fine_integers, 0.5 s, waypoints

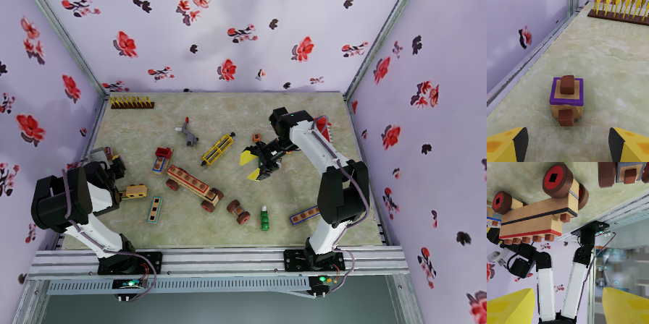R 251 -79 187, -30 76 -57, -91 -41 -7, 48. L 362 449 44, 86 34 -39, 37 -93 0, 58. Camera -121 -44 912, 48 -3 -88, -2 -100 2
25091,-7910,18651,-20296,12501,9914,4781,36189,44859,4395,-24151,-4592,-16034,5775

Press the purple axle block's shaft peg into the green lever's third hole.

25082,-7888,18671,-20297,12497,9913,4774,37653,45721,2904,-24445,-4123,-16119,5750
